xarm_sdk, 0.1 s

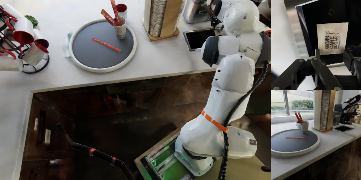R 479 -636 63, -2 -12 -99, 66 74 -10, 45. Camera 115 271 817, 35 -22 -91, -55 -84 -1
arm.set_servo_cartesian([478.7, -636.4, 62.7, -174.1, 3.5, 138.8])
arm.set_gripper_position(434)

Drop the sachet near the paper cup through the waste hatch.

arm.set_servo_cartesian([488.0, -638.2, 70.6, -174.6, 4.1, 139.3])
arm.set_gripper_position(675)
